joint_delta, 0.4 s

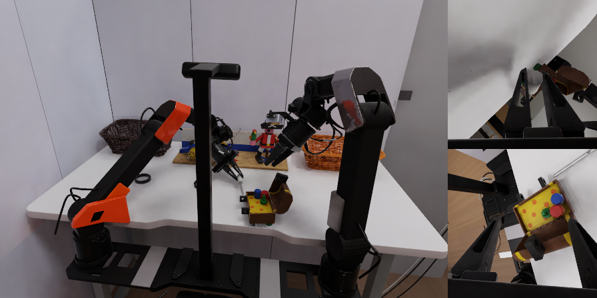R joints 20 92 -77 69 40 -41, 174 -152 159, -18 62 -76, 83 -32 -45, 74. L joints -36 141 -116 54 -52 -39, 297 -51 32, -41 -71 -58, 17 -68 71, 15. Camera -556 -117 520, 90 13 -41, 14 -99 1

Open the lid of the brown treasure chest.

R521500486521489473501 L500500500500500500485
